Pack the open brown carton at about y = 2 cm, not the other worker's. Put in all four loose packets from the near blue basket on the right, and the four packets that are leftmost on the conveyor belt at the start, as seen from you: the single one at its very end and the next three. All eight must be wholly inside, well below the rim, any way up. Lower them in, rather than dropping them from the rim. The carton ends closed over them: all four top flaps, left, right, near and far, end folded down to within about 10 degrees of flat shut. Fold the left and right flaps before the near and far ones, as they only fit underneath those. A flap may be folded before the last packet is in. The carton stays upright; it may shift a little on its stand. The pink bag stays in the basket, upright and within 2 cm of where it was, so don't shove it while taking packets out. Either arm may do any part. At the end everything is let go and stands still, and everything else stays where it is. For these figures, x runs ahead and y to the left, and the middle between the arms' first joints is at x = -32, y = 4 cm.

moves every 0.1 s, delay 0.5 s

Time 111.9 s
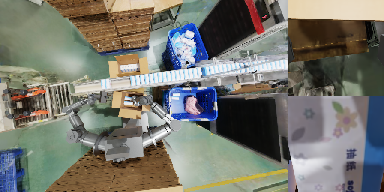C587 R470881250501599514510486598065e515741255 L372823257551585492492496400065e266753219

R499487499e508496507
R499487499e510498508
R500487498
R500486498
R499486499
R499489499e508499506
R500494499e508504505
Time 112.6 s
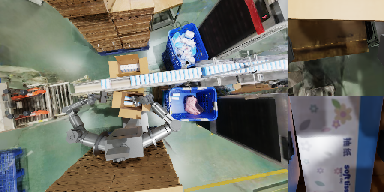C587 R469876249501599514510486598064e516738257 L372823257551585492492496400065e266753219

hold
hold
hold
R499492501500501500500e501495502
R498468501498504499500e506478508
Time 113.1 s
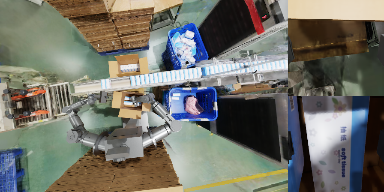C587 R469870248501599514510486598064e518734260 L372823257551585492492496400065e266753219

R496436500495506499500e514458515
R493408497494505500500e521441517
R492389490494504501500e526430514
R495377483494501502500e531426509
R502378479495497503500e533427503
R508392477498494503500e532435497
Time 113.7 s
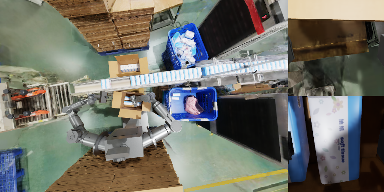C587 R469855248503599510515490598064e523724262 L372823257551585492492496400065e266753219

R511417481500494503500e526451494
R507451488500496502500e517471495
R503482497e506489498
R500497499
hold
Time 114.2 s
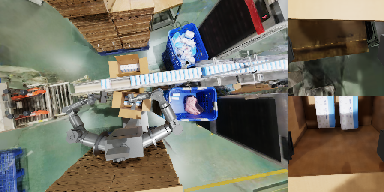C587 R470793237502600500514500599064e536692267 L372823257551585492492496400065e266753219

hold
hold
R502500502e502499500
R508501508501499499500e506496500
R515502516502498498500e510491500
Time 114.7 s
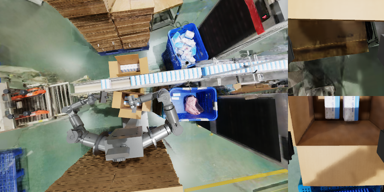C587 R472780234500600500510500599064e543680265 L372823257551585492492496400065e266753219

R523502523503497497500e515486499
R531501529504496495500e519481498
R539500535504496495500e523478496
R546498540504496494500e529474495
R554496544505497493500e532472492
R560494543504497493500e537471489
R568490542503497493500e541470486
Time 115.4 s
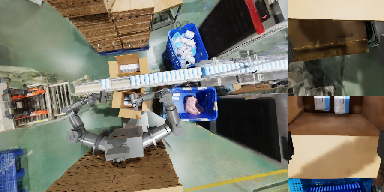C587 R482781244505600504505495600064e549674264 L372823257551585492492496400065e266753219

R574488539502498494500e545469482
R578486534500499494500e547470478
R582485529500499495500e548472475
R584485522499500497500e550474470
R585485513498501498500e550477467
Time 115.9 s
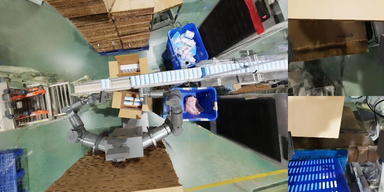C587 R513778266517598512496489599064e567660259 L372823257551585492492496400065e266753219

R584488505497502499500e551481465
R581491497496502501500e550486463
R576493490496502504500e551489459
R571498483497503505500e549494458
R564503477497502506500e546498459
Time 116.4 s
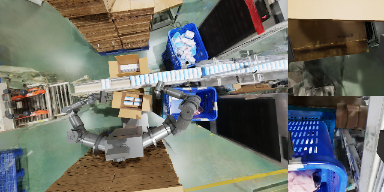C587 R559771279524596510493491599064e594645244 L372823257551585492492496400065e266753219

R556507473496502508500e544503459
R548511471497502509500e542506460
R540514469498501510500e539509460
R533516468499501511500e535512462
R526518470499501510500e531514465
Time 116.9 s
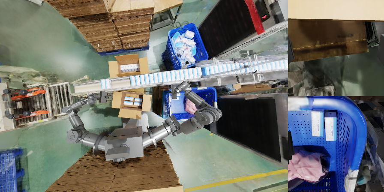C587 R599769272517598502496498600064e620640223 L372823257551585492492496400065e266753219

R519519471499500510500e528516470
R513519473500500510500e525516472
R509517476501500508500e521515476
R506516479501500507500e517514479
R503514483500500507500e514513485
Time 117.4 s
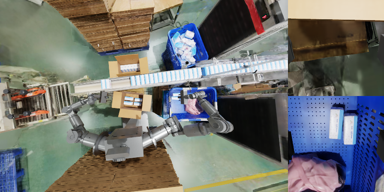C587 R621778253496600498497502600064e641646201 L372823257551585492492496400065e266753219

R502511487500500505500e511511488
R501508491501500503500e508508491
R500504495e504504495
R500502498e501502499
hold
